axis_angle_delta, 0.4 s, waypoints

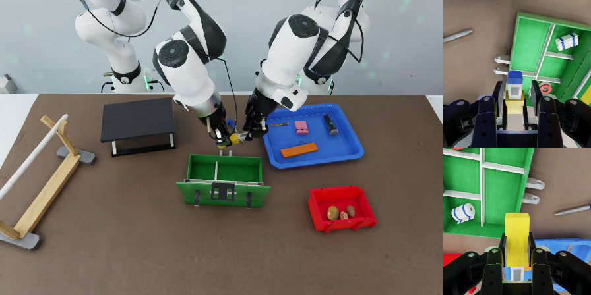R 487 5 153, -5 35 -94, -99 -11 1, 26. L 483 65 180, 5 -27 -96, 99 11 2, 36. Camera 1034 -25 847, -60 1 -80, 1 100 1

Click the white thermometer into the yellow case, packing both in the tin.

right position: 0.3 -0.8 -0.3; rotation: -0.15 0.63 -0.76 0.8; gripper: 0.0
left position: 0.0 -0.4 -0.2; rotation: -0.57 0.62 -0.54 0.7; gripper: 3.6
